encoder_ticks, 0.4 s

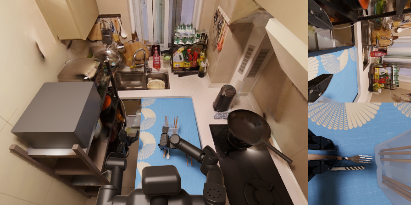R joints -57 -21 73 -74 -128 29 -73, 496 -48 20, 20 -1 -98, -13 -99 -1, 21. L joints -1 9 0 -119 8 43 -6, 584 220 190, 95 -15 -28, -15 -99 1, 108. Camera -106 -5 1306, 66 3 -75, 2 -100 -3
1400,1812,2873,1209,589,2379,1217,21,2033,2147,2048,690,2144,2535,1985,108

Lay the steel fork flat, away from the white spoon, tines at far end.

1399,1815,2882,1224,595,2378,1230,0,2033,2147,2048,690,2144,2535,1985,108
